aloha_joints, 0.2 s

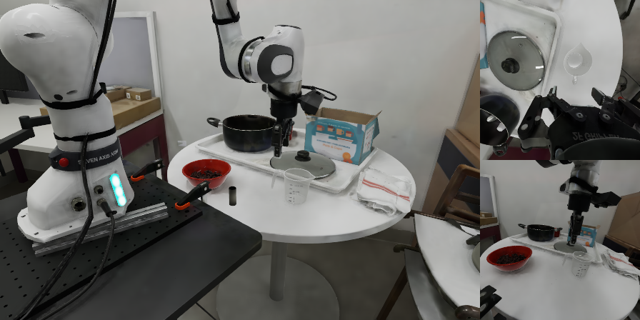R joints -45 21 23 -138 -18 159 -117, 476 -154 146, 5 3 -100, -94 -34 -6, 84. Camera -217 -611 482, 68 61 -40, 67 -74 0
[-0.788, 0.372, 0.408, -2.406, -0.306, 2.778, -2.048, 0.95]

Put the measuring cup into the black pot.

[-0.868, 0.376, 0.402, -2.432, -0.291, 2.842, -2.121, 0.95]
